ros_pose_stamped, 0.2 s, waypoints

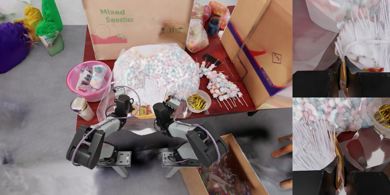R 300 -123 89, 89 -31 -33, -40 -88 -27, 9. L 314 104 79, 86 -6 -51, 13 -94 32, 7. Camera -195 -4 957, 53 1 -85, 1 -100 0
right_pose: {position: {x: 0.2998, y: -0.1232, z: 0.0886}, orientation: {x: 0.777, y: -0.248, z: 0.578, w: 0.013}}
right_gripper: {position: 0.0091}
left_pose: {position: {x: 0.3142, y: 0.1043, z: 0.0788}, orientation: {x: 0.858, y: 0.139, z: 0.482, w: 0.111}}
left_gripper: {position: 0.0070}

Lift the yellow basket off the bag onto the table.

right_pose: {position: {x: 0.2972, y: -0.1292, z: 0.0876}, orientation: {x: 0.774, y: -0.258, z: 0.577, w: 0.014}}
right_gripper: {position: 0.0000}
left_pose: {position: {x: 0.3119, y: 0.0996, z: 0.0734}, orientation: {x: 0.852, y: 0.146, z: 0.485, w: 0.129}}
left_gripper: {position: 0.0000}
